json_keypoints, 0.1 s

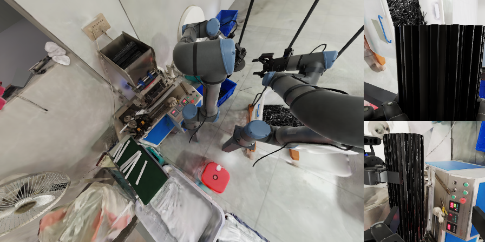R 389 -106 1003, 24 86 -44, -12 -43 -90, 88. L 449 -2 991, -23 -81 -55, -15 -53 84, 70. Camera -305 32 1575, 30 29 -91, 36 -92 -18
{"right": {"points": [361.2, -209.9, 1056.0, 395.7, -83.2, 1050.9, 383.2, -129.2, 954.5]}, "left": {"points": [475.9, 94.3, 1056.5, 441.9, -26.1, 1028.5, 455.7, 21.3, 953.0]}}

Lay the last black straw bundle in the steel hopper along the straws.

{"right": {"points": [361.3, -209.9, 1056.2, 395.8, -83.1, 1050.8, 383.1, -129.2, 954.8]}, "left": {"points": [453.0, 136.4, 1102.6, 423.7, 33.3, 1043.1, 432.9, 64.6, 1005.4]}}
